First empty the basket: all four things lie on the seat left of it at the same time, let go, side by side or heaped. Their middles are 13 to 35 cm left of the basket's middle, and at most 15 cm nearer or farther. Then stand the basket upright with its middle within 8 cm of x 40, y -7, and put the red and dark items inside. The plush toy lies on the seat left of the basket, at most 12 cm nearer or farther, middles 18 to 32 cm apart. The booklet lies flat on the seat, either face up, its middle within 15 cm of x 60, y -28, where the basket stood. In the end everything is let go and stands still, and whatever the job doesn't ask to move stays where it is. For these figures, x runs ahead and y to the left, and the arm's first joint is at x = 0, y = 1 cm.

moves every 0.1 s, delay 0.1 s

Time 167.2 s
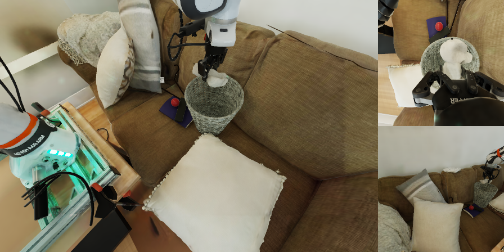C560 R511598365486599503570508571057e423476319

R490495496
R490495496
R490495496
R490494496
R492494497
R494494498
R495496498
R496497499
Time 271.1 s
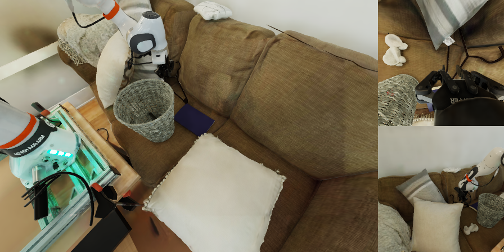C560 R449645426493599510573498569040e397496364

done
